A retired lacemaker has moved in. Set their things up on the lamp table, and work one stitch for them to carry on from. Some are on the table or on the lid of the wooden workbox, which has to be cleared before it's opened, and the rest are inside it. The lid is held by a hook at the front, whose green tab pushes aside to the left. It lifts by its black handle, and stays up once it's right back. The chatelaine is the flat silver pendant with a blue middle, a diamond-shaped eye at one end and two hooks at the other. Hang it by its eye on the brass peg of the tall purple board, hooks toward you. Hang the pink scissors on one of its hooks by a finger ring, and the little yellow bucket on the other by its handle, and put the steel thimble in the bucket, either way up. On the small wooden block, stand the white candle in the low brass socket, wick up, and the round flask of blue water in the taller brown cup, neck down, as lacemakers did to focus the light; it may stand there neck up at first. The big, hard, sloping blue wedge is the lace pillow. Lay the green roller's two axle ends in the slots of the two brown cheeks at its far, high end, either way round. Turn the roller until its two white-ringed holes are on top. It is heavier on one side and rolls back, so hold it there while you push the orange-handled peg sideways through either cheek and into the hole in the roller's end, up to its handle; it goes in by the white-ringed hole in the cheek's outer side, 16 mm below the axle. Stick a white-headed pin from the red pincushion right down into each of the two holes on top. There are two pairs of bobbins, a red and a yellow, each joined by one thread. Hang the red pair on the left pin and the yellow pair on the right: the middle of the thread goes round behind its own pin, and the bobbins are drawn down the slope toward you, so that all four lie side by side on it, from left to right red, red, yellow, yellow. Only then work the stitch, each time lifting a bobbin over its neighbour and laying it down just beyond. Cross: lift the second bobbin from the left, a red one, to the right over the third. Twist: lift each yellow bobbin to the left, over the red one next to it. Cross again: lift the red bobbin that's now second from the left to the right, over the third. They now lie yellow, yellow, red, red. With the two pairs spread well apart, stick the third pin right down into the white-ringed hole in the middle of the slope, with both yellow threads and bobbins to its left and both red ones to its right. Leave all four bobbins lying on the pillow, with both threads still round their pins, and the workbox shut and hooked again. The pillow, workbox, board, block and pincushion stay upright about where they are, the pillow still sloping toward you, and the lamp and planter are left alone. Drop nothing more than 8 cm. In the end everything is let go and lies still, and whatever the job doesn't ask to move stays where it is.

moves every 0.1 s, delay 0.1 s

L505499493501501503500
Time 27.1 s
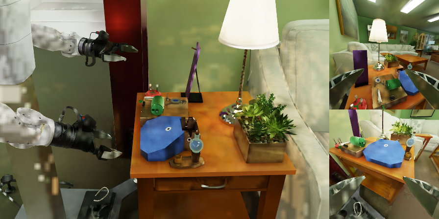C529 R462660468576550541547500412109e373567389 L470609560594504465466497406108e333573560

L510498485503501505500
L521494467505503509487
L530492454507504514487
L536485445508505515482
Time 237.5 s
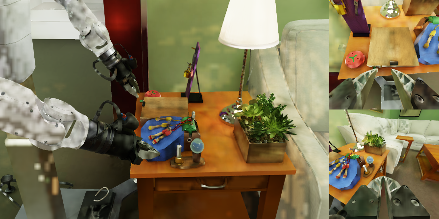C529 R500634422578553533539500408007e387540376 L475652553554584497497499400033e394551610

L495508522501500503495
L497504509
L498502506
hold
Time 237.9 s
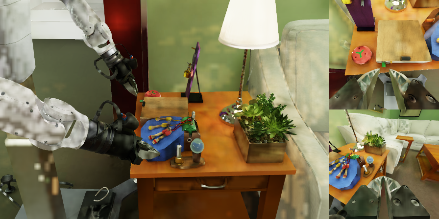C529 R500634422578553533539500408007e387540376 L474654559550586498497499400025e392548611

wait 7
L504507500
L508514500
L512522499
L514527499
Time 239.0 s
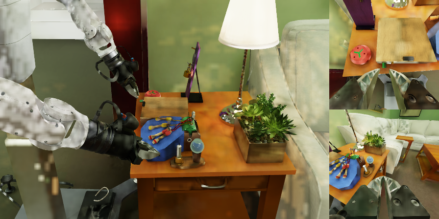C529 R500634422578553533539500408007e387540376 L475658560550586498497500400025e393550610

L510521497
L506513496
L503501492
L501495491
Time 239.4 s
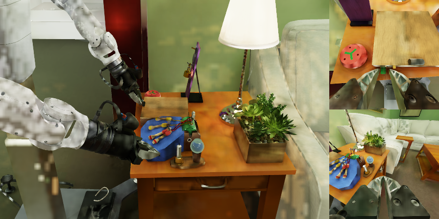C529 R500634422578553533539500408007e387540376 L478665559550587498497500400025e395556607

L501492489
L502492488
L502493486
L502494486
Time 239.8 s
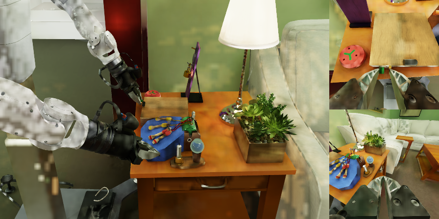C529 R500634422578553533539500408007e387540376 L478663556550587499497501400025e396556607

L501496491
L501498495
L502499498
L502499498
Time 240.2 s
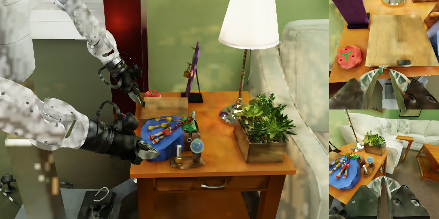C529 R500634422578553533539500408007e387540376 L478662554550587498497500400025e396557606

L501499498
L501499498
L501499498
L501499498
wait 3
L495494503
L490488506
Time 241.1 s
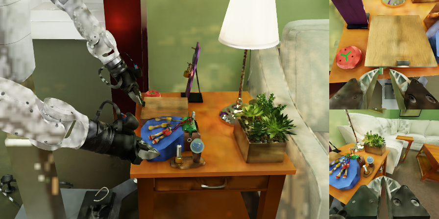C529 R500634422578553533539500408007e387540376 L478661553550586498497500400025e396556607

L479481508
L470477507
L474483503
L483490502
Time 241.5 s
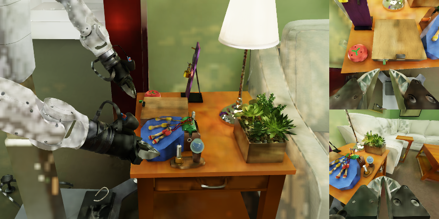C529 R500634422578553533539500408007e387540376 L471654555551586498497500400025e392549611

L491496502
L496499503
L498501502
L499501502
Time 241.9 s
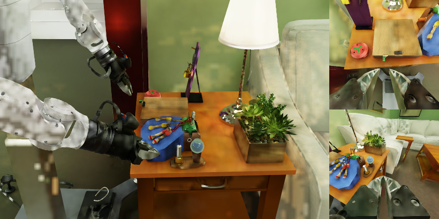C529 R500634422578553533539500408007e387540376 L468652555550586498497499400025e391546612

L499501502
L499501502
L499501502
L499501502
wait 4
R500500499500500500540 L500500500500500500540
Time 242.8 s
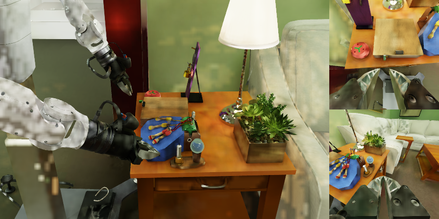C529 R500634422578553533539500408007e387540376 L468652556550586498497500400025e391546612

R500500500500500500540 L500500500500500500540
R500500500500500500540 L500500500500500500540
R500500499500500500540 L500500500500500500540
R500500499500500500540 L500500500500500500531
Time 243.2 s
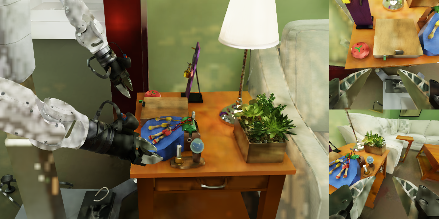C529 R500634422578553533539500408060e387540376 L468652556550586498497500400077e391546612

R500500500500500500531 L500500500500500500515
R500499500500500500515
R500499500500500500505
hold
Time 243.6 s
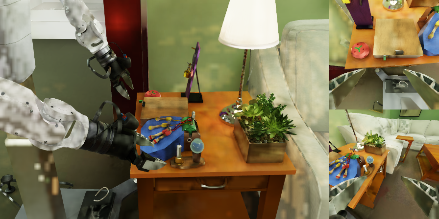C529 R500634422578553533539500408099e387540376 L468652556550586498497500400099e391546612

hold
hold
hold
hold
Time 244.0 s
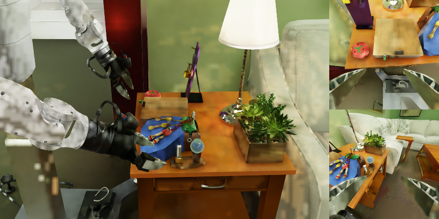C529 R500634422578553533539500408099e387540376 L468652556550586498497500400099e391546612

hold
hold
hold
hold
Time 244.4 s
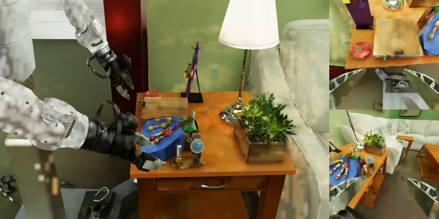C529 R500634422578553533539500408099e387540376 L468652556550586498497500400099e391546612

hold
hold
hold
hold
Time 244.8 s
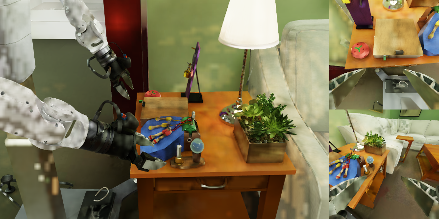C529 R500634422578553533539500408099e387540376 L468652556550586498497500400099e391546612

done
